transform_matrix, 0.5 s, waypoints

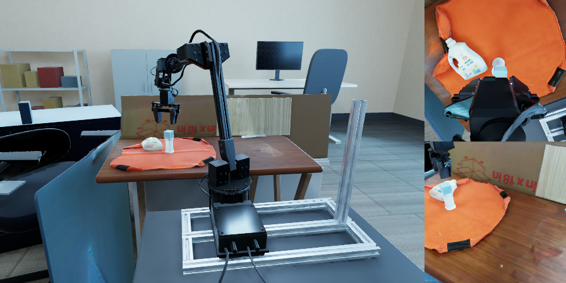R 317 148 110, -1 1 -100, -44 -90 0, 43. Camera -575 108 316, 95 -11 -30, -12 -99 1
matrix: 0.897 -0.443 -0.009 0.317 -0.443 -0.897 0.006 0.148 -0.011 -0.002 -1.000 0.110; gripper: 0.043

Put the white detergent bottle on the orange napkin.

matrix: 0.978 -0.209 0.002 0.369 -0.209 -0.978 0.009 0.180 0.000 -0.009 -1.000 0.126; gripper: 0.033
